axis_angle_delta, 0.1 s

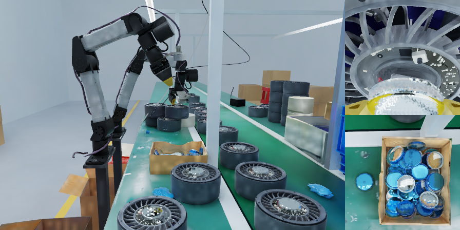R 280 -216 315, 48 -1 -88, 0 -100 1, 94. L 342 323 160, -9 34 -94, -94 -33 -4, 45. Camera 255 -1132 369, 4 98 -19, 100 -4 0

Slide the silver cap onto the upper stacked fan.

left position: -0.1 -0.1 -1.3; rotation: -0.29 0.96 0.00 2.0; gripper: 4.0
